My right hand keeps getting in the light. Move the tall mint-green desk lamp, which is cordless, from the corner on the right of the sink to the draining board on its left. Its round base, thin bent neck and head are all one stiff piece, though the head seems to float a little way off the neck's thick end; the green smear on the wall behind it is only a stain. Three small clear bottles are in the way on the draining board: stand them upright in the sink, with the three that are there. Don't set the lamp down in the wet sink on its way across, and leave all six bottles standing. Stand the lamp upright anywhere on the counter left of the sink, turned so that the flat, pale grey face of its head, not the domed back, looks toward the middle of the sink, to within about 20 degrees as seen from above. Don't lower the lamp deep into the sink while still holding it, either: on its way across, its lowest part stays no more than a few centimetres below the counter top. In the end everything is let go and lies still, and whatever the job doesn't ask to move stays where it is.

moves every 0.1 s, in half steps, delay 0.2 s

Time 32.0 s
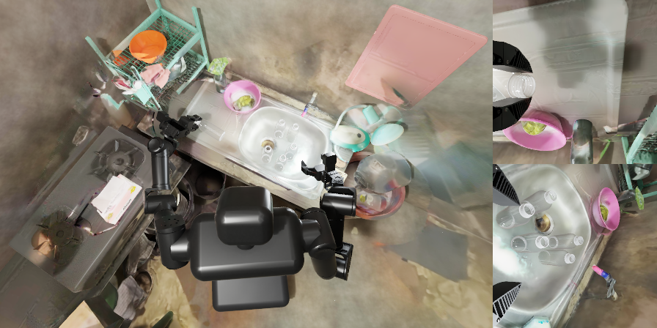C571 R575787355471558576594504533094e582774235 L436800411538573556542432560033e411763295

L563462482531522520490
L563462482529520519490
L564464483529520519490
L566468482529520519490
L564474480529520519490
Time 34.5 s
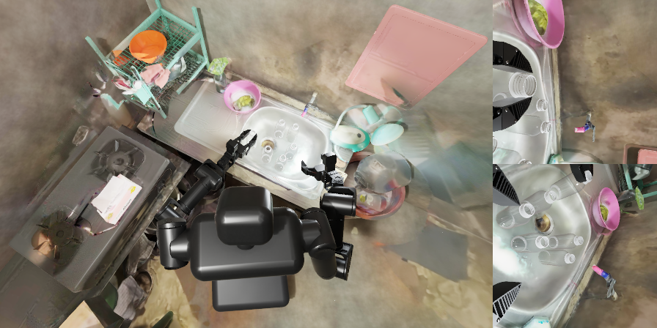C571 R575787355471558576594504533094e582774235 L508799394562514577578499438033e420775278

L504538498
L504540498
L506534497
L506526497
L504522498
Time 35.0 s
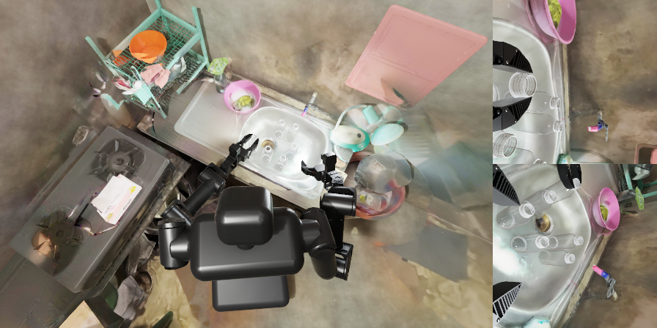C571 R575787355471558576594504533094e582774235 L511811393562514577578499438033e426777279

L504518498e500496511
L504516498e499494513
L503510500
L499512501
L500514500
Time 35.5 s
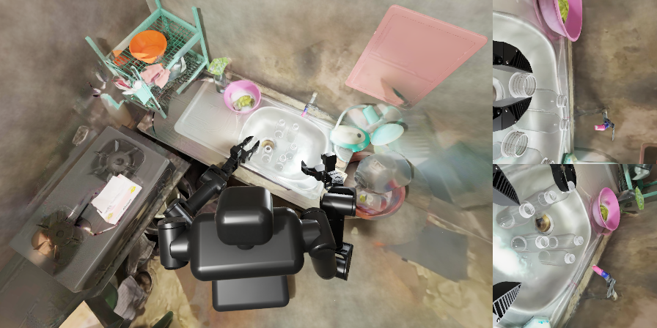C571 R575787355471558576594504533094e582774235 L512815393562515577578498437033e428777280

L503508500
L503504500
hold
hold
R521480506500496497500 L500500500499502501531
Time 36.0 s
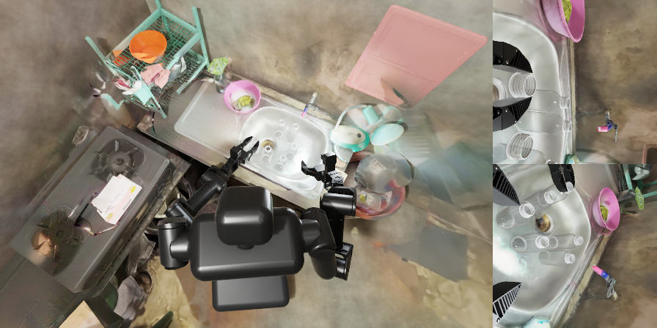C571 R575787355471558576594504533094e582773235 L511817393562515577578498438033e429777281

R542460511500494497500 L500500500500502500531
R559448516501494493500 L500498500500500500526
R559448516501494493500 L500502500500500500511
R559448516500494494500
R556448516500494494500
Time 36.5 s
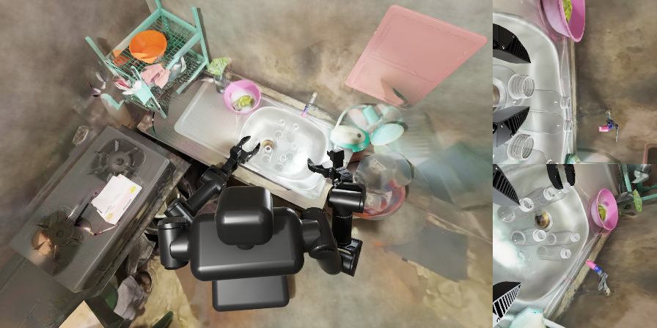C571 R582780357469559574593502538094e590771240 L511817393562515577578499437060e428777281

R556448516501494496500 L501488499e483492509
R557448515501494496500 L501478499e475490510
R559450516500494494500 L501472501
R567438518501492493500 L501456501
R576430521501490493500 L500440500
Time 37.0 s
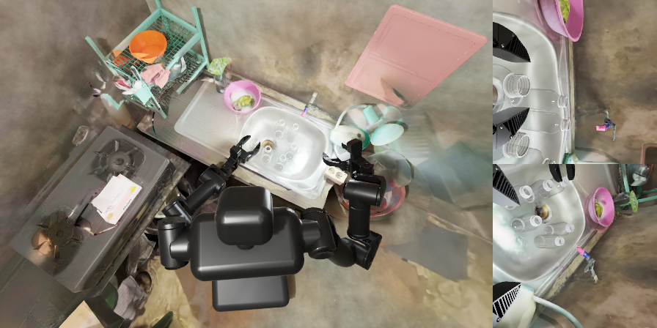C571 R595767361466561572590498544094e605763248 L512815393563515577578498437062e425776282

R574434519501494493500e560432520 L479448481497496503500
R564444516500494494500e549438515 L459468462495492506500
R559450513500494494500 L450484448492492506500
R557452515500494494500 L452484445492494503500
R557452515500494494500 L451482447492494503500
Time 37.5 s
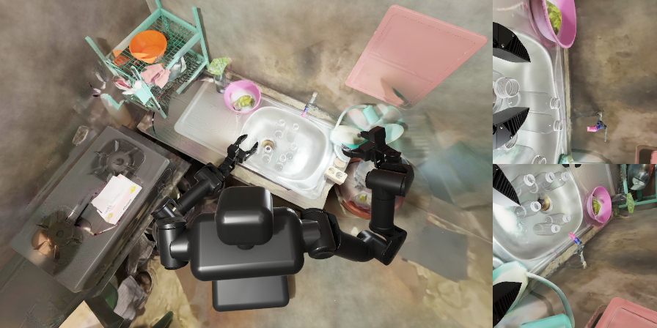C571 R611752365464562569586493551094e618749253 L506806388559520578580499440062e414773278

R559452513500494494500 L450484448492492506500
R559458519500494494500 L450482448492492506500e451484453
R561464526498492493500 L451482447492492503500e454482452
R561468529498492493500 L450484448492492503500
R558488540500496497490 L450484448492492506500
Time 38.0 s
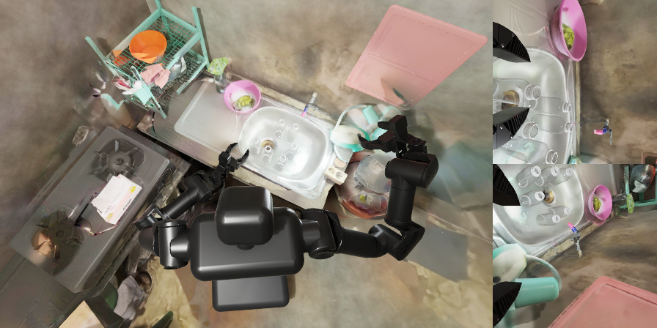C571 R624740369462564566581489557094e625737258 L494802375552528580584498446062e400769268

R553508549500500500490 L450482448492492506500
R550518552499502501491 L450482448490492505500
R536516541499502501491 L450484448492492506500
R524518527497502500495 L450484448492492506500
R515518522 L451486447490492505500
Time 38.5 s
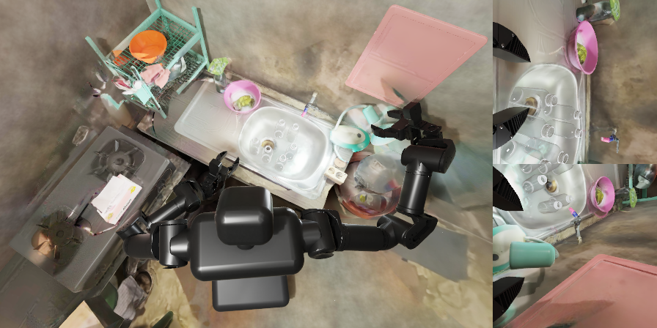C571 R637739380461565565579487560084e629726266 L480798362545537581588499453062e388760258

R509510514 L451484450492492506500e462452465
R506504505 L457486455493494505500e466452469
L463490461494496503500
L468492470494496503500
L479494481496496502500
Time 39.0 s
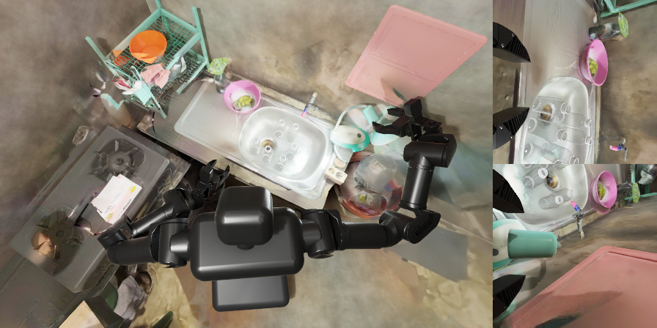C571 R640742384462566565580488559081e629722269 L469795350537545581591500458062e378749251

L484494485499496501500
L485496484497498503500
L487496485
L487494491499498501500
L488498492
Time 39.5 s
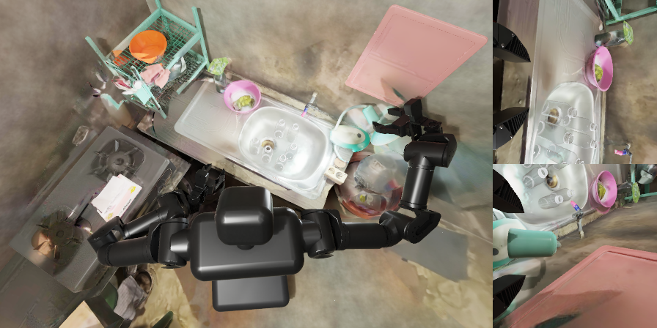C571 R640742384462566565580488559081e629722269 L464793345534548580592500461062e374741250

L491498492497498500500
L491498492
L490496493
L491498495499498501500
L496500496
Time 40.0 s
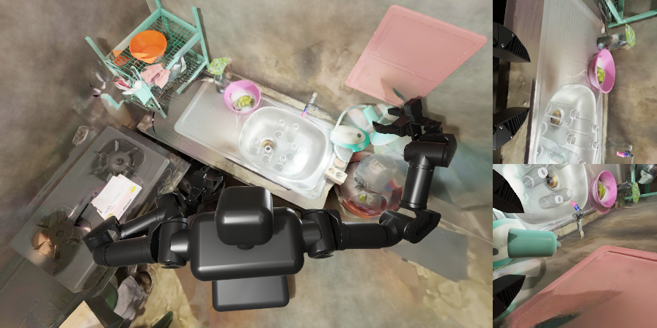C571 R640742384462566565580488559081e629722269 L461793343533550580592500462062e372737250

hold
hold
hold
R489518517501502499500
R479536535503502497500
R471546538501502496500
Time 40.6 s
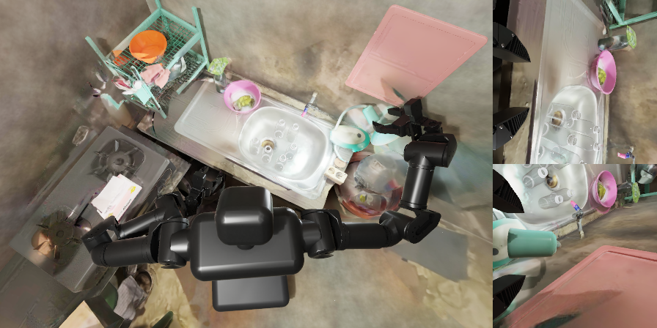C571 R640742384462566565580487559081e629722269 L461793342532551580593500462062e371735250

R471544538500504494500
R476530527500500497492
R485520516499498499492
R496508507500500500460
R499502501500500500460
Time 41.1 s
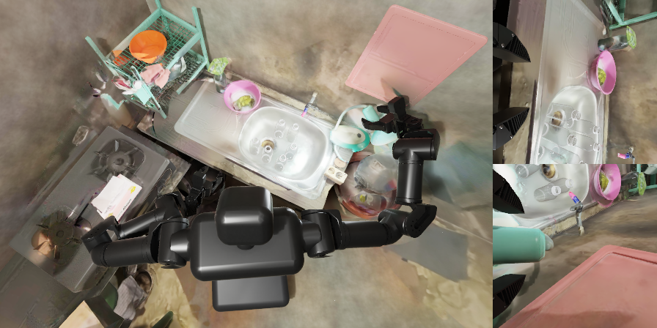C571 R634751393466566567581484557078e629722272 L460793342532551580593500462062e371735250

R500500500500500500460
R500502500500500500460
R499502499500500500460
R499502499500500500460
R500500500500500500460
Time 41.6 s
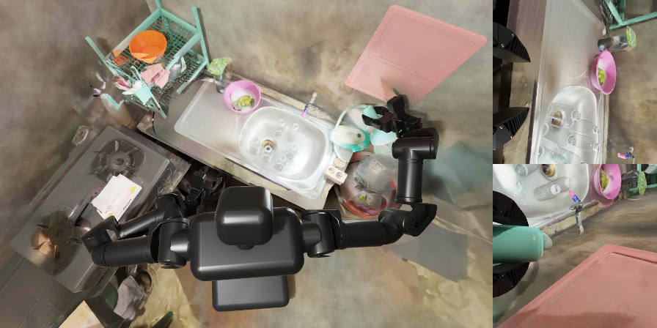C571 R634751394466566567581484557047e629722272 L460793342532551580593500462062e371735250

hold
R500490500
R500478500
R497446494499500504490
R494414492500500506490
R497426500
R499462504
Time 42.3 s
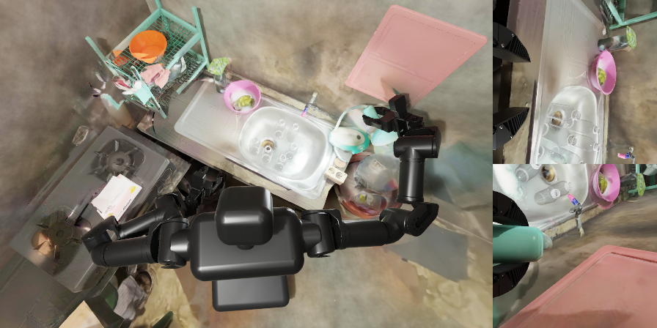C571 R634750392465567565581487557047e629720272 L460793342532551580593500462062e371735250

R497490503
R499492501
R499490501
R499488501
R499490501
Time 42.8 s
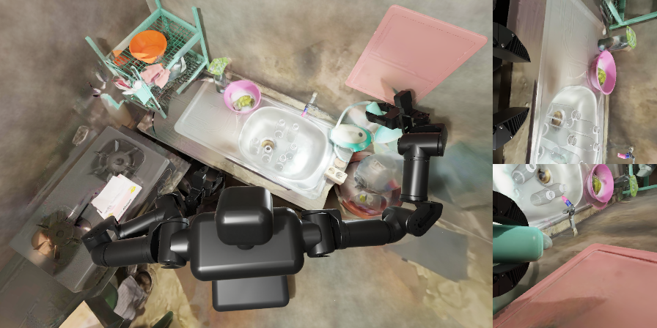C571 R633742392464566566582488556047e629717273 L460793342532551580593500462062e371735250

R499494501
hold
hold
hold
hold
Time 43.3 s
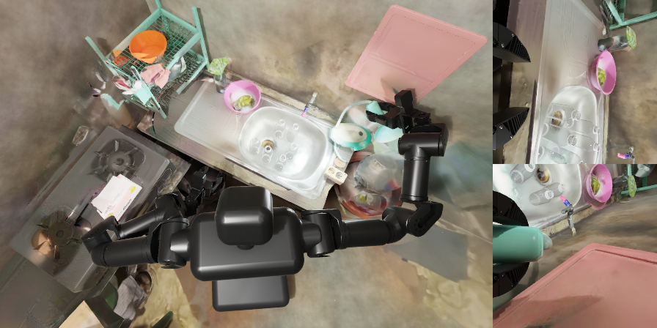C571 R633740392464566566582487557047e629717273 L460793342532551580593500462062e371735250

R477486490501498499490
R452472478501496496490
R434468475
R432474476
R451484482
R448492485500494500490
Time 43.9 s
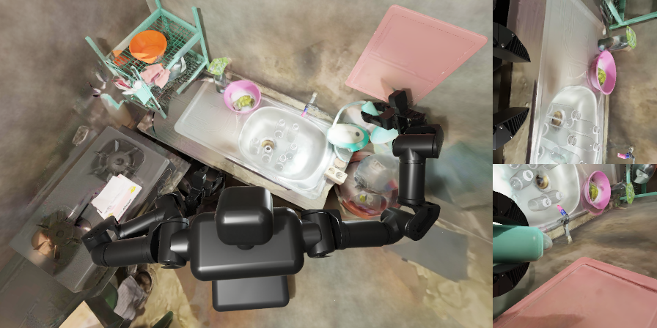C571 R624735388464566566580486558047e629720271 L460793342532551580593500462062e371735250

R438496484500492500490
R431498483500490500490
R431498486500490500490
R430498487500492500490
R429502486500492500490
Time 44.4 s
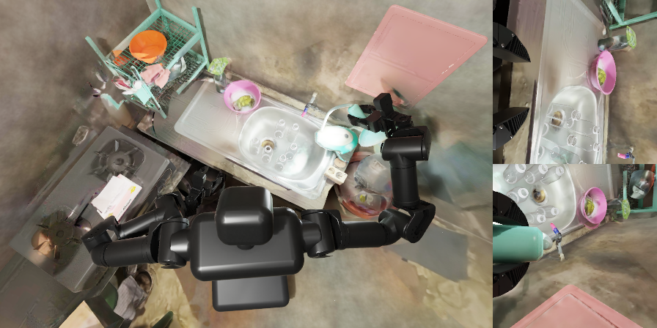C571 R609733384460566564577486563047e629723271 L460793342532551580593500462062e371735250

R429502486500492500490
R429502486500492500490
R429500486500492500490
R429502489500492500490
R427502490501492499490
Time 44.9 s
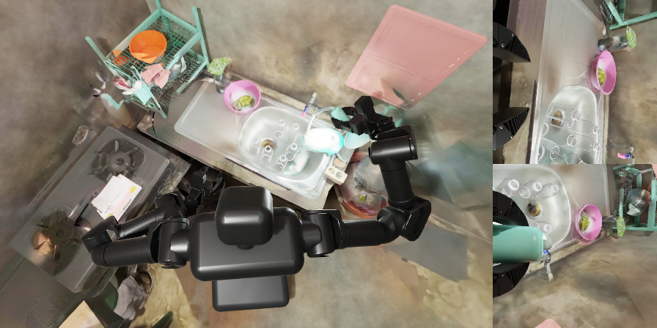C571 R590733381456566560572486568047e628723273 L460793342532551580593500462062e371735250

R427502490501492499490
R428500493500492500490
R428500496500492500490
R428498499501494501490e498478526
R425498502501494501490e497474527
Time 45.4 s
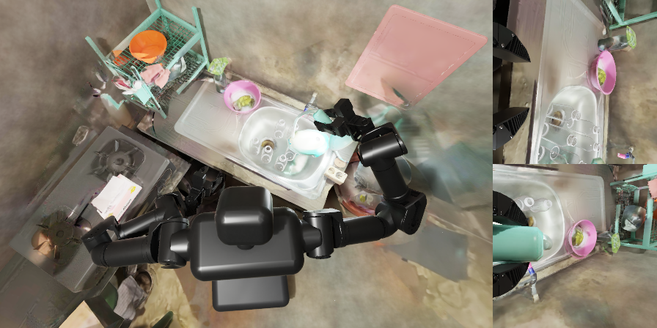C571 R572733378452567557567486573047e627723278 L460793342532551580593500462062e371735250

R431500504500492500490
R434498507501492499490
R425498507500490500490
R421498509500488500490e474502558
R424498512501488501490e474494552
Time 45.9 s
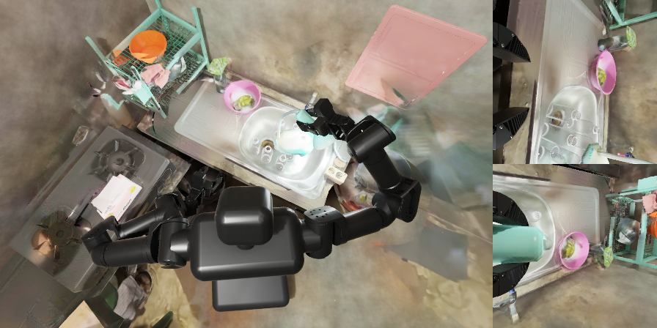C571 R554733378448566554562485577047e624721288 L460793342532551580593500462062e371735250

R430498514500490500490
R426500516500490500490
R424498517501490501490
R427498520501492501490e467490548
R427500520500492500490e467480545
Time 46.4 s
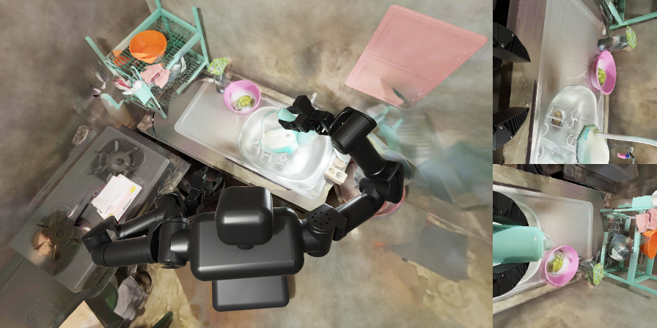C571 R535733381443566549554485583047e616722303 L460793342532551580593500462062e371735250

R427498520500492500490
R426500519500490500490
R426500519500490500490
R427500520500492500490e461478540
R426500519500492500490e462472536
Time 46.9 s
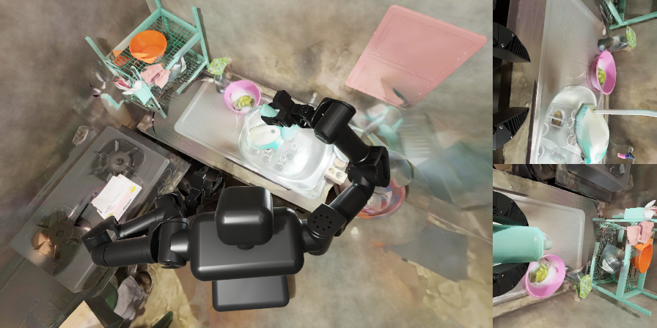C571 R517733385440566545548485587047e606720314 L460793342532551580593500462062e371735250

R427500520500492500490
R427500520500490500490
R426500519500490500490
R426500519500492500490
R426500519500492500490e450474530
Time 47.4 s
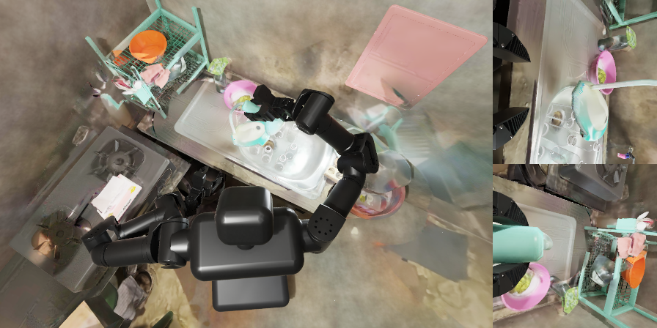C571 R499733390436566540541485590047e595716323 L460793342532551580593501462062e371735250

R424498517500490500490e452472526
R427500520501492499490
R427500520501492499490
R424500517500490500490
R426500519500490500490
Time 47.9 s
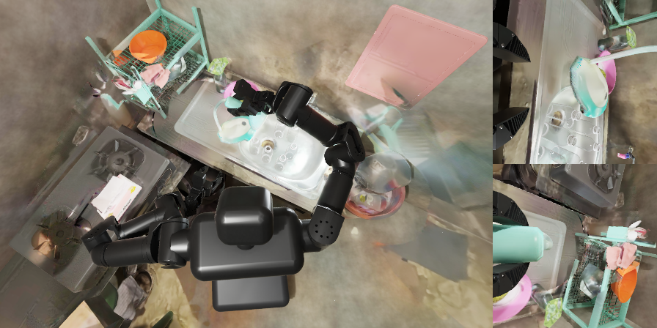C571 R481733394433566535534485593047e582712330 L460793342532551580593501462062e371735250

R427502520500492500490
R429512519500490500490
R429520519500490500490
R433526517500490497490
R450540513500494497490
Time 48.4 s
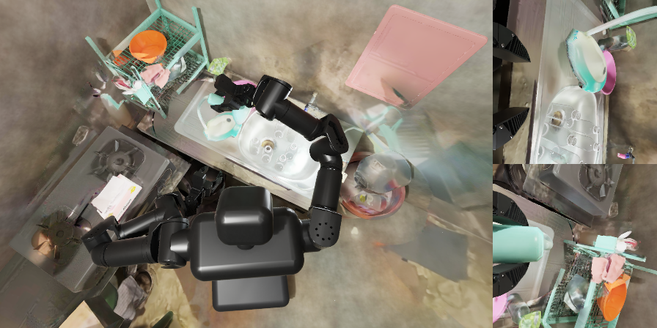C571 R463734399430565529525485596047e568709334 L460793342532551580593501462062e371735250

R468546508
R480550507
R482542505
R480532501
R489526500
